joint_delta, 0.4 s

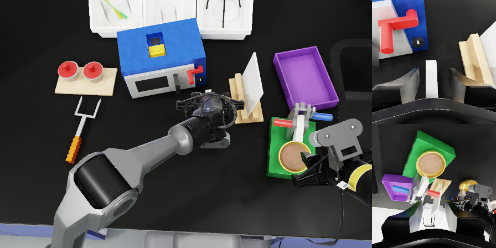R joints 19 54 -44 3 48 -4, 233 -208 192, 58 23 -78, -37 93 0, 37. L joints -46 124 -87 51 39 98, 433 2 53, 68 1 -73, 2 -100 1, 43. Camera 0 3 845, 41 7 -91, 5 -100 -5

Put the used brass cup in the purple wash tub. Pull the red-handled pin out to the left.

R505503497489503515499 L516390590435362431501
